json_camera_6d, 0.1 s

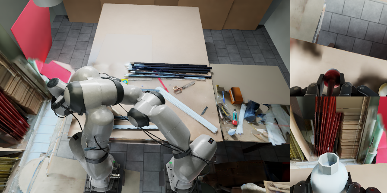R -475 -20 1286, -90 8 44, 16 -85 49, 53. L -510 97 1185, -2 49 87, -20 -85 48, 30. Camera 1169, 3 -50 -87
{"right": {"position": [-0.475, -0.020, 1.286], "rotation": [-0.414, -0.514, -0.752, 0.161, -0.854, 0.495], "gripper": 0.053}, "left": {"position": [-0.510, 0.097, 1.185], "rotation": [-0.979, 0.163, -0.120, -0.201, -0.854, 0.479], "gripper": 0.030}}

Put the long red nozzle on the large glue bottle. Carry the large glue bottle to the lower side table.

{"right": {"position": [-0.475, -0.020, 1.286], "rotation": [-0.413, -0.514, -0.751, 0.161, -0.854, 0.495], "gripper": 0.013}, "left": {"position": [-0.512, 0.071, 1.183], "rotation": [-0.986, 0.129, -0.107, -0.165, -0.856, 0.490], "gripper": 0.000}}
